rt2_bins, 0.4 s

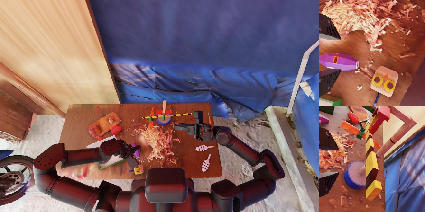R 449 -106 185, 41 63 -66, 35 -78 -52, 45. L 290 183 109, 20 -22 -95, -50 82 -29, 59. Camera 64 8 1268, 45 1 -90, -1 -100 -1

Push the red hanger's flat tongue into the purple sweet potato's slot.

0 133 93 130 115 124 155 146 130 129 120 147 125 123 114
